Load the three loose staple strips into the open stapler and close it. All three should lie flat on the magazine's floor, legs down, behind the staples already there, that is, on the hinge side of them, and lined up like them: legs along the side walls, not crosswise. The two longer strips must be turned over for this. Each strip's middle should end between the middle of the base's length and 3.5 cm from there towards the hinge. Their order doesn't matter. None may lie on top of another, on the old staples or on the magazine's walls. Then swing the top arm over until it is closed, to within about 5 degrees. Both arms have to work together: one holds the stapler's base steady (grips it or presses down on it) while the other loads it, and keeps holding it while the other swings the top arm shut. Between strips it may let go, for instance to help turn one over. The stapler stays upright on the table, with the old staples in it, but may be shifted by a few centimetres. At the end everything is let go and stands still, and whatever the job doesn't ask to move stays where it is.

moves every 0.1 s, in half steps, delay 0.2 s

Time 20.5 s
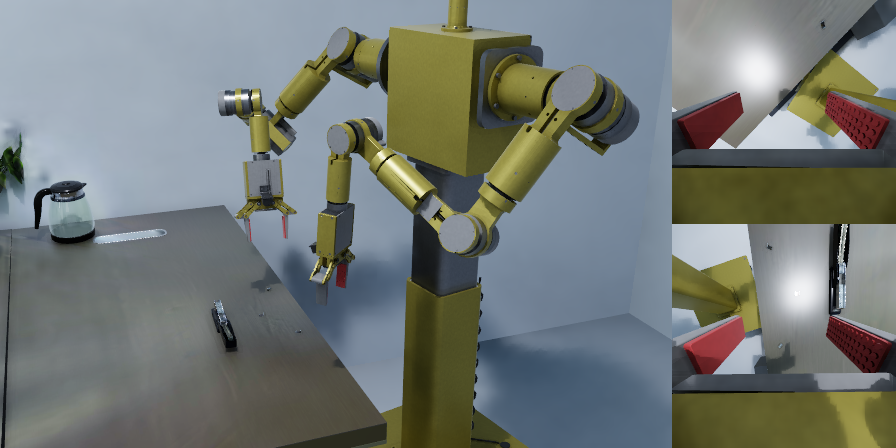C520 R457675706507596474403500475084e445615799 L496678630494600503544500590085e558625593 E500539

B519500504
B519501503
B520501503
B520501504
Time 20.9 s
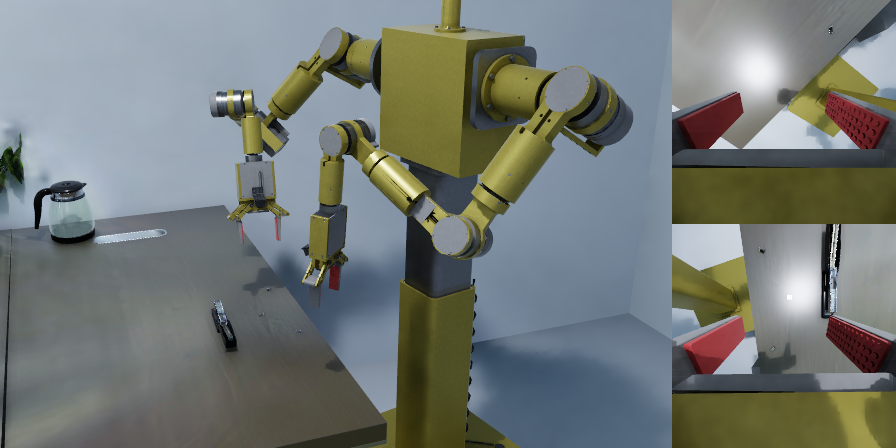C520 R452675703507596474403500474084e440615796 L493678627494600503543500590085e554625590 E500539

B520501504
B519501504
B519501504
B519501504
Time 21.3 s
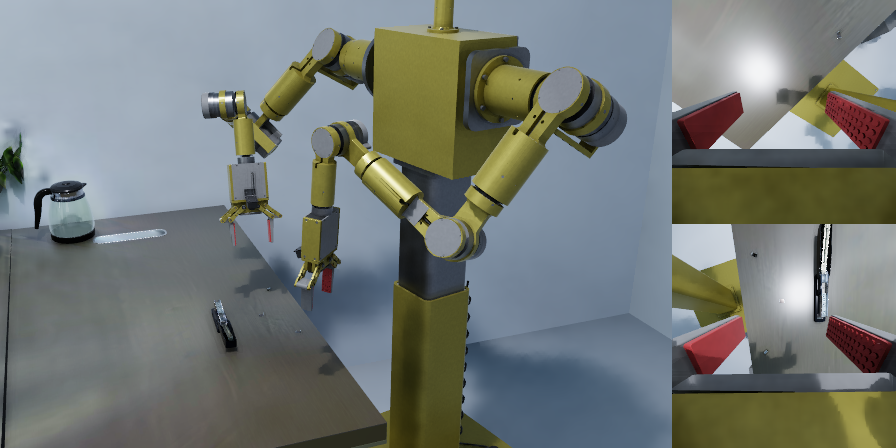C520 R448675699507596474404500473084e435615792 L489678624494600503543500590085e551625588 E500539

B519501503
B520501504
B520500504
B515500503
